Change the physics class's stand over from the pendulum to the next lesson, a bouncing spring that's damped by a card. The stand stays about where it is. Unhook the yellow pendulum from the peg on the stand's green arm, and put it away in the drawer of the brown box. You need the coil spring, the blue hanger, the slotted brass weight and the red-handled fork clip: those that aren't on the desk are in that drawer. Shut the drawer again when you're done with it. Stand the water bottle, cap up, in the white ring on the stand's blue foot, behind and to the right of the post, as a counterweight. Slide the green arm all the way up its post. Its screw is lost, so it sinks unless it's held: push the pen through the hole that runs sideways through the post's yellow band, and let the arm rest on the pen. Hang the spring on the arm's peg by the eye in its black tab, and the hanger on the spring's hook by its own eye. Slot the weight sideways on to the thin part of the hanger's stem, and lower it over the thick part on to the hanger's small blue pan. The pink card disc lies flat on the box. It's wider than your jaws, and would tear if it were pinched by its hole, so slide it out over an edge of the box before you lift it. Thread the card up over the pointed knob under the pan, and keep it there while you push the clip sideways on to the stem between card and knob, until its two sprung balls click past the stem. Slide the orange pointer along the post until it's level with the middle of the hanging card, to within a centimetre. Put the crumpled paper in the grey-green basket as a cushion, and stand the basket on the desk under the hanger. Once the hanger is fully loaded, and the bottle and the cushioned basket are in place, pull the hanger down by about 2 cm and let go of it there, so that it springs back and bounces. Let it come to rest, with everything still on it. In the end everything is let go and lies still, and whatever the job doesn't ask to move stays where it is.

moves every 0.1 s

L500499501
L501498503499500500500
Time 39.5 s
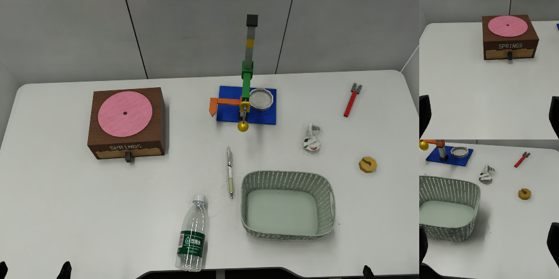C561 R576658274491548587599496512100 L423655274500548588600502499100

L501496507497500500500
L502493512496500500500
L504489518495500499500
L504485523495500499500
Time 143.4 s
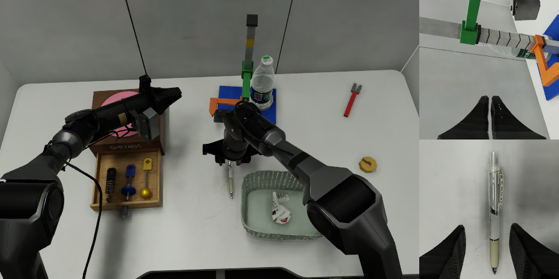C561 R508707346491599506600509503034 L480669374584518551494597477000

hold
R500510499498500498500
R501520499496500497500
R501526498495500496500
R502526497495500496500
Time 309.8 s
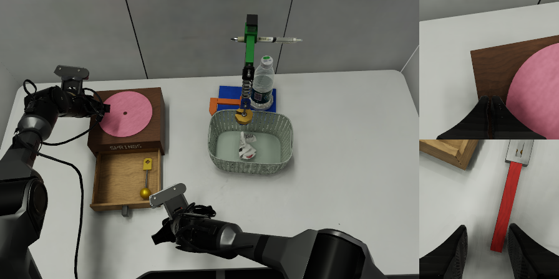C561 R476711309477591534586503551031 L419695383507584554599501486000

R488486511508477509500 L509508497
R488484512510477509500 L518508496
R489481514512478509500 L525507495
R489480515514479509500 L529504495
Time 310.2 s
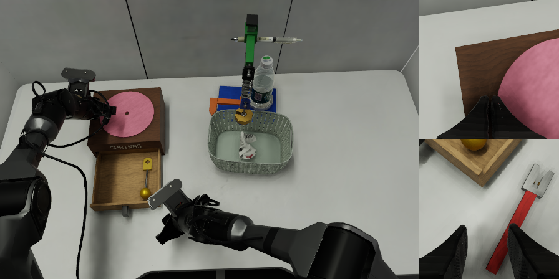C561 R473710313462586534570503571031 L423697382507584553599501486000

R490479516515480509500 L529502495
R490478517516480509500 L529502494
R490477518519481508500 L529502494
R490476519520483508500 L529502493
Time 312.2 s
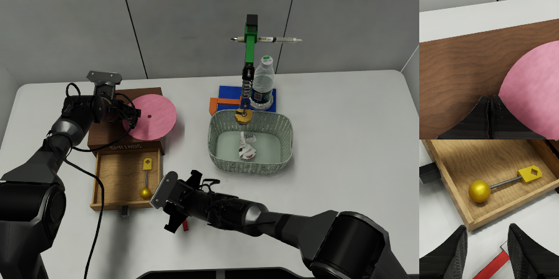C561 R469703322440570539542485590031 L438697380507584554599501486000

R499491501
R499491501
R499491501
R499491501
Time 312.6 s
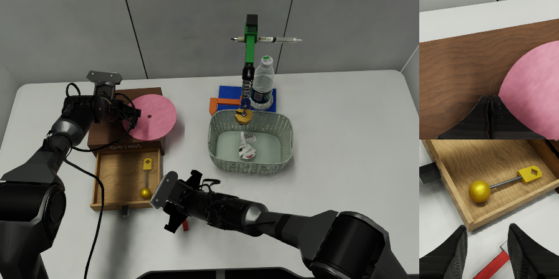C561 R469703322440570539542485590031 L438697380507584554599501486000

R499491501
R499491501
R499491501
R499491501
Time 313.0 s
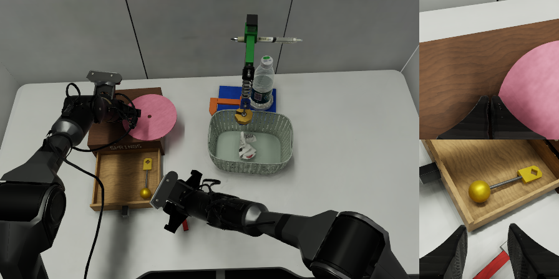C561 R469703322440570539542485590031 L438697380507584554599501486000

R499491501
R499491501
R499491501
R499491500
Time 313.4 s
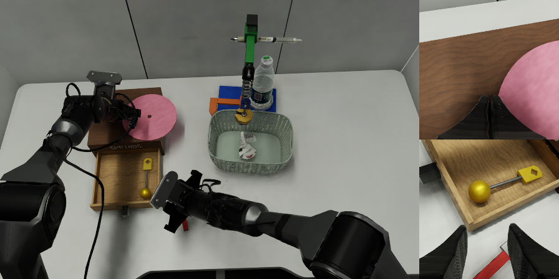C561 R469703322440570539542485590031 L438697380507584554599501486000

R499491501
R499491501
R499491501
R499491501
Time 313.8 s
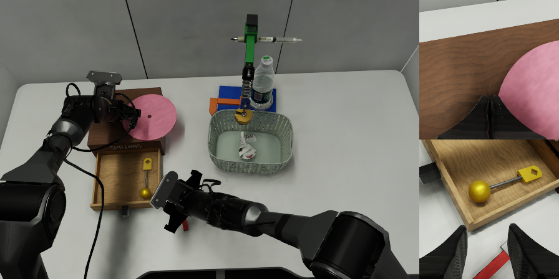C561 R469703322440570539542485590031 L438697380507584554599501486000

R499491501
R499491501
R498488504505498503500 L506501499499500499500
R498485508509496504500 L512501497
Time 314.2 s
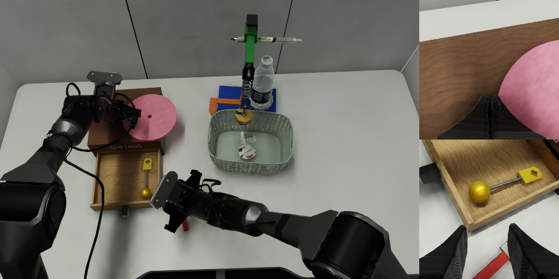C561 R468703323440569540541484590031 L438697380507584553599501486000

R496481512514495505500 L511501498
R495478515518495506500 L508501499
R496478514517496505500 L500490498
R498481512513497505500 L495478497
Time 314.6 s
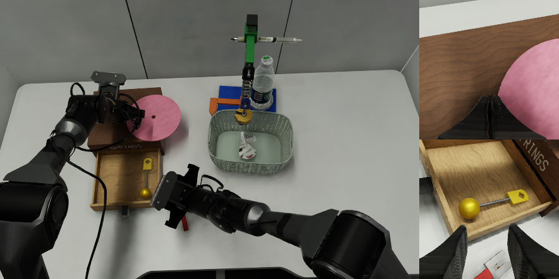C561 R467699326434560545536473589031 L440697378507585552599500486000

R498484515516496503500 L489472488
R498484520520494503500 L483465482
R498485523525493501500 L483469483503499499500
R499487524525494500500 L485478485
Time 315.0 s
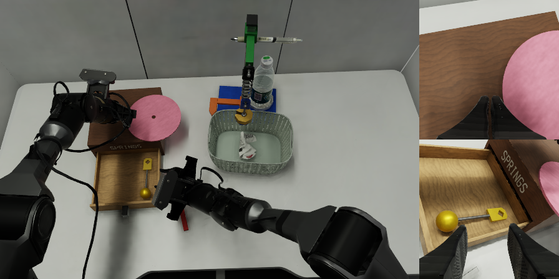C561 R466696332430549552531455584031 L437688373507586551599500486000

R500488524526495498500 L491488492
R500489524526497498500 L495493497
R501488525526498498500 L497495500
R501487525527499498500 L497495501
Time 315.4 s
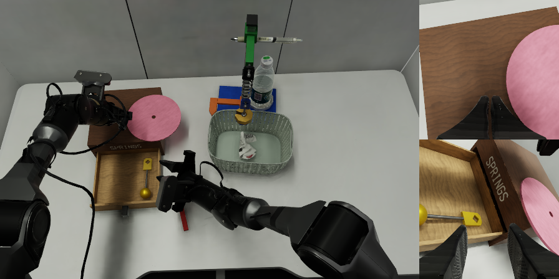C561 R466696338429538559523433571031 L436687371507586551599500486000

R502486526527500498500 L498495502
R502486525527501497500 L498495503
R504486525526502496500 L498495503
R506486524526503495500 L498495503
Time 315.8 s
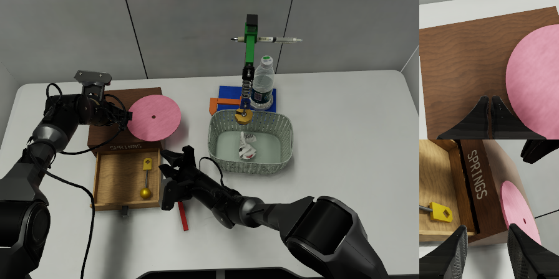C561 R466696345430525567517415550031 L436687371507586551599500486000

R508486523526504495500 L498495503
R510487522526505494500 L498495503
R511487521524506494500 L498495502
R511487518522506495500 L499496502
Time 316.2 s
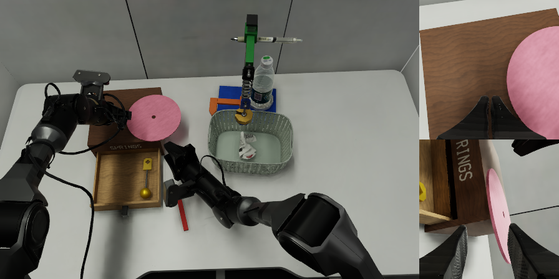C561 R469696350434515574511405529031 L435686371508586551599500486000

R510487515518506496500 L500498502
R509487513515505497500 L500499502
R508488511513505498500
R508488511512504498500
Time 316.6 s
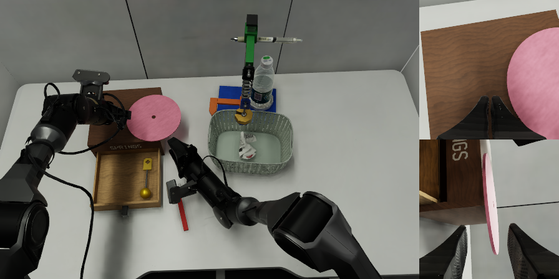C561 R472696354438506579505401511031 L435686371508585551599500486000

R507488509511504499500
R507488508510504499500
R506488508509504499500
R505488507507503500500
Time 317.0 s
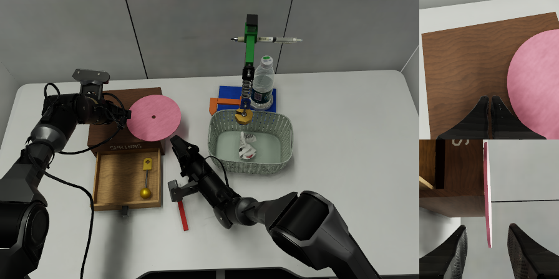C561 R473696355441502581500400503031 L435686371508585552599500486000

R503488505505502501500
R502488504504501503500
R501488503503501503500
R501489503503501503500
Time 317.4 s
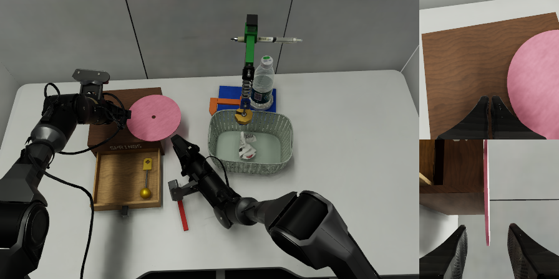C561 R473696356441501581500400501031 L435686371507585552599500486000

R502489503502501503500
R501489503502501503500
R501489503502500503500
R501489503502500503500
R501489503502501503500
R501489502502501503500
R501489502502500503500
R500489502502500503500
R495487511503501503500
R490486520503502504500
R488488524503501503500
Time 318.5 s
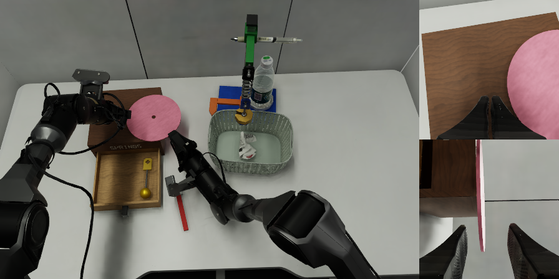C561 R471695359442498581501400499031 L435686371508585552599500486000

R489491523
R492494519
R492495515
R495494509
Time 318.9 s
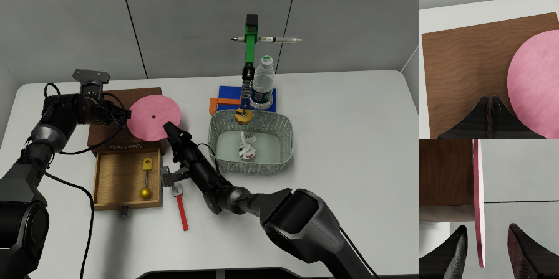C561 R468695365443498582502400499031 L435686371508585552599500486000

R497493505
R500492503
R500491503
R500491503501501502469
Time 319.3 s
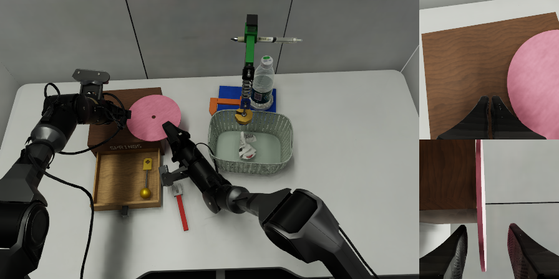C561 R468695365442498582501400499024 L435686371508585552599500486000

R501491503501501502469
R501492502501500502484
R500492502
R500492502
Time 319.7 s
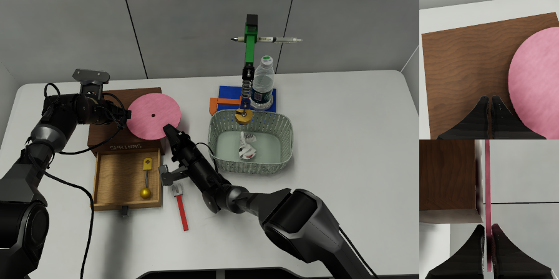C561 R468695365443499582501400499003 L435686371508585552599500486000

R501492502
R501484502
R502477501
R504468498
R507460495
R507462494
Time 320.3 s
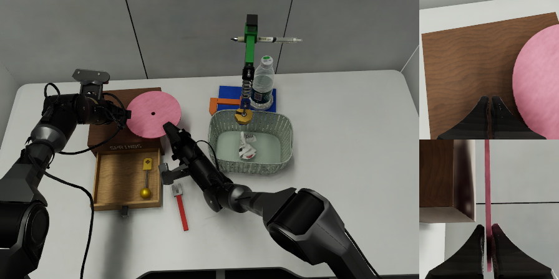C561 R468690364442499582501400499003 L435686371508585552599500486000

R506467495
R504477497
R503484498
R502486499
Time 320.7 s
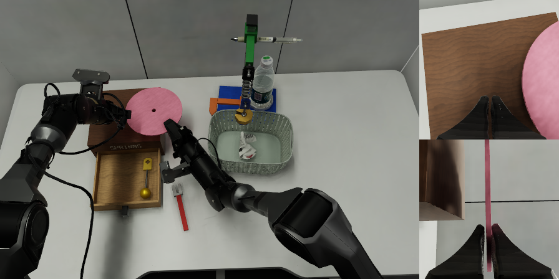C561 R470687363442499582501400499003 L435686371508585552599500486000

R502487500
R502486500
R502485500
R501485500
R501485500
R502485500
R502485500
R501485500
R501485500
R501485500
R508486488500503501498
R514486476499504501498
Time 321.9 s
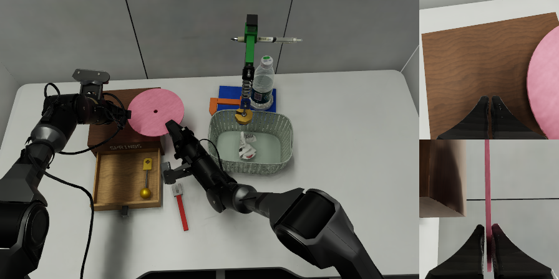C561 R471686362444501583500400501003 L435686371508585552599500486000

R518487466498506501498
R519488461499506501498
R519488462499506501498
R523488464499506501498
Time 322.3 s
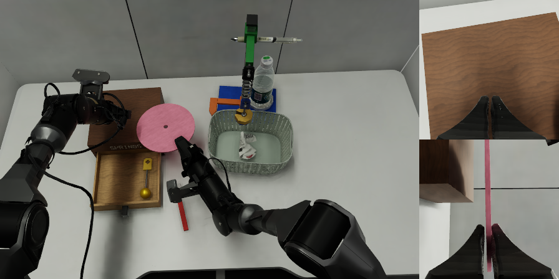C561 R478686350449506586498400506003 L435686371508585552599500486000

R527488466498506501498
R528489467499506501498
R532489471499507501498
R535490474499507500498
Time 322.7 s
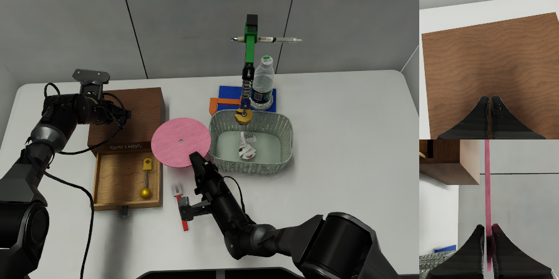C561 R488685339455510589497401510003 L435686371508585552599500486000

R537490477499506500498
R539490481499506500498
R541490484499506501498
R542491486499505501498
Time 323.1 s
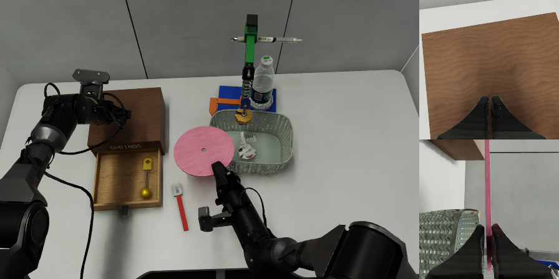C561 R501684333461515591494401513003 L435686371508585552599500486000

R543491488499505502498
R543491491499505502498
R543491493499505502498
R530492496500504502498
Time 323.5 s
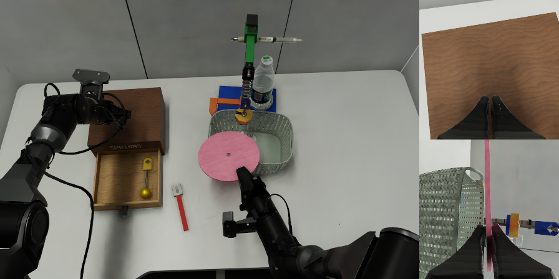C561 R514684330467518592494402517003 L435686371508585552599500486000

R525492497501503502498
R522492497501502502498
R523492497501502502498
R520492497501502502498
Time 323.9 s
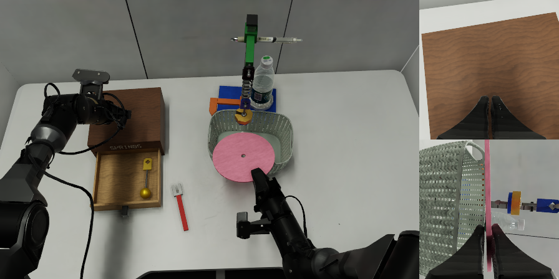C561 R522684329470520593494402519003 L435686371508585552599500486000

R516492497501502502498
R511493498
R510494498
R510494498
